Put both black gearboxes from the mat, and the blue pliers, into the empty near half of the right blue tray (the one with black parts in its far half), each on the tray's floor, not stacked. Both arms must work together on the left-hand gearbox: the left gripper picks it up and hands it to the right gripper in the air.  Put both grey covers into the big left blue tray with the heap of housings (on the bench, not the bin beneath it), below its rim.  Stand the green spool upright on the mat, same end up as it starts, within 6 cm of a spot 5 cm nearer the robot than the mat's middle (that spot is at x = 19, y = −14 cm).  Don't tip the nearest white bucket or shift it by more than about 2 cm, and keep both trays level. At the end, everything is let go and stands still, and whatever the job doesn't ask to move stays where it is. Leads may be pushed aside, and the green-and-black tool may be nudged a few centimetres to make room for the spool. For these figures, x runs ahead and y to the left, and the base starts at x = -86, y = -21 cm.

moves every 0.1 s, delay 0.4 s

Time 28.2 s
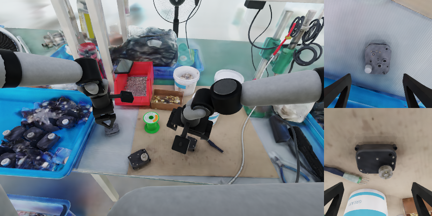C546 R523622334507598516408500540089e595532295 L447624352501600500534500406066e427522284

R498514500 L501514501
R499514500 L501512502
R499508499500500500460 L501506502501501500460
R499502499500500500460 L501502501501501500460
R499498501500500501460 L501498502501501500460
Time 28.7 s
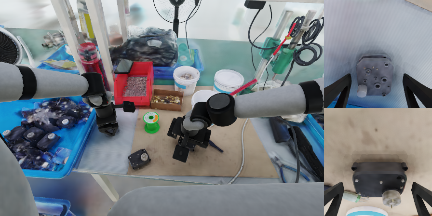C546 R523632334507599516408500539089e593538297 L447635351501600499532498405066e428529288

R499498502500500501460 L501498501500501500460
R499498501500500501460 L501498501500501500460
R500499500500500500460 L501498501500501500460
R499487501 L501486501
R499474501 L500473501
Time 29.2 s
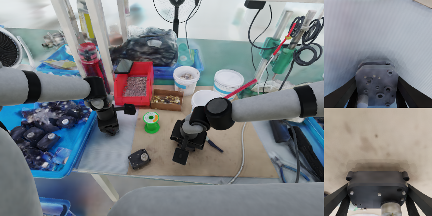C546 R523635333507599515408501539067e593540298 L447638351501600499532499405043e428530288

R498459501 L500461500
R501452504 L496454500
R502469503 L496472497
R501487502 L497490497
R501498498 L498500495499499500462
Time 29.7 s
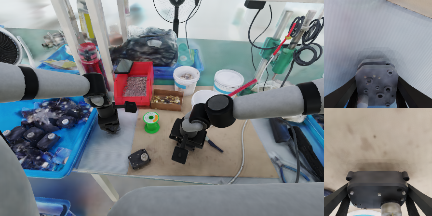C546 R522628333506599515408500539067e593537297 L448630352502600500530499405043e428527287

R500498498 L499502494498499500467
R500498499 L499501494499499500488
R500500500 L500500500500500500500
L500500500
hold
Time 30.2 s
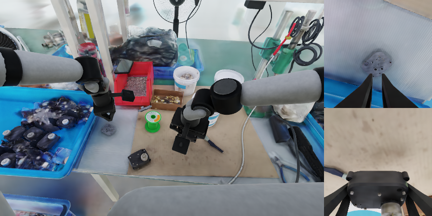C546 R522621334506598516408499539067e595531295 L448622353501600501530501405006e428521284

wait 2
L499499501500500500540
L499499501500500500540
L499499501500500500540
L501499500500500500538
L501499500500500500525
